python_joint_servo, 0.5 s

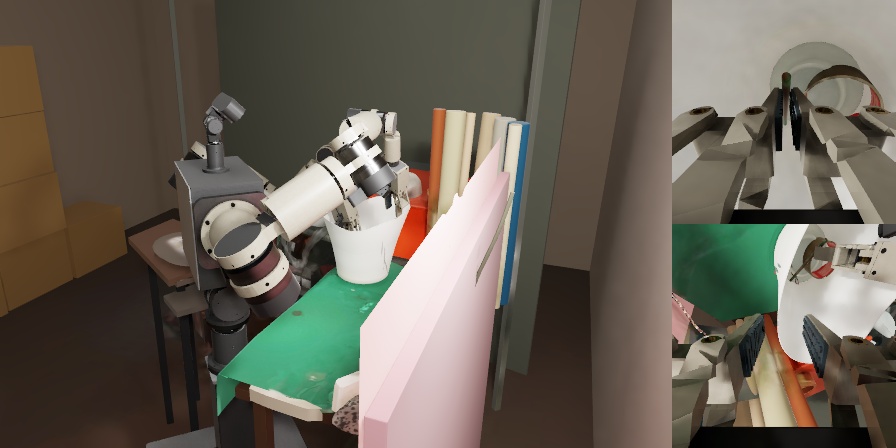R joints 27 96 156 52 130 -57 34, 484 -69 267, 28 42 -86, -34 88 32, 33. L joints -141 -114 -76 85 -5 -120 -47, 431 61 94, 23 -28 -93, -24 91 -33, 6. Camera -230 -1394 766, 35 87 -34, 93 -37 0
right.servo_j([0.475, 1.673, 2.726, 0.915, 2.270, -1.003, 0.595])
right.gripper.move(0.033)
left.servo_j([-2.456, -1.990, -1.324, 1.480, -0.096, -2.089, -0.812])
left.gripper.move(0.006)

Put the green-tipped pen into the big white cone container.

right.gripper.move(0.034)
left.servo_j([-2.467, -1.981, -1.317, 1.473, -0.108, -2.088, -0.820])
left.gripper.move(0.019)
